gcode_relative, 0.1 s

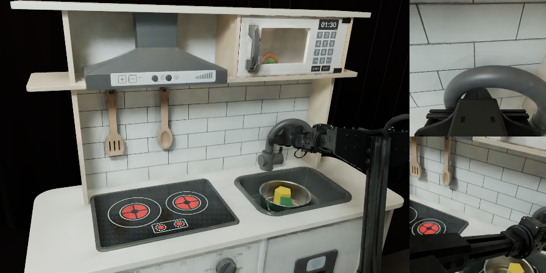R 463 -190 76, 92 -17 -34, -19 -98 -1, 0. Camera -210 351 410, 84 -40 -37, -42 -91 4

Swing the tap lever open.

G91 G1 X-0.9 Y-0.4 Z-2.2
